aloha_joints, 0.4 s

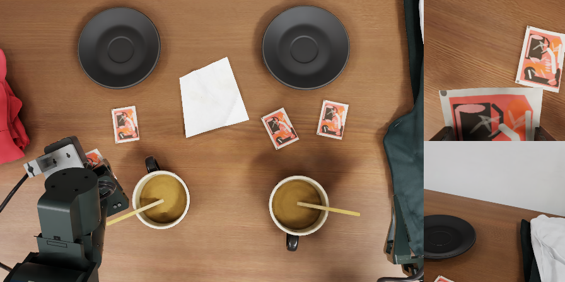R joints 0 2 1 -5 -8 -10, 241 -221 195, 98 15 -9, 16 -97 16, 91. L joints -8 65 29 -21 -17 -26, 274 263 100, 56 22 -80, 41 -91 4, 43. Camera 265 32 718, 10 7 -99, 1 -100 -6
[-0.136, 1.126, 0.507, -0.370, -0.304, -0.462, 0.47, 0.005, 0.034, 0.026, -0.082, -0.134, -0.174, 1.00]

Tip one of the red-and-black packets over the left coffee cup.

[0.097, 1.519, 0.855, -0.553, -0.108, -0.432, 0.31, 0.005, 0.034, 0.026, -0.082, -0.134, -0.174, 1.00]
